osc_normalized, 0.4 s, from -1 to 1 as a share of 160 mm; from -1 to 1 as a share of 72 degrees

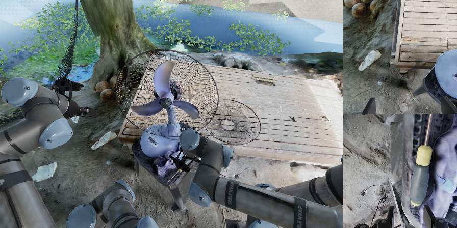R 325 -91 250, 21 -15 -96, 57 82 0, 43. L 366 406 508, 47 0 -88, 1 -100 0, 87. Camera -55 1 1068, 63 4 -77, 8 -100 1

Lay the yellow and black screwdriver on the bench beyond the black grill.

[0.013, 0.041, -0.034, -0.008, -0.011, -0.021, 0.01, 0.000, 0.000, 0.000, 0.000, 0.000, 0.000, -1.00]
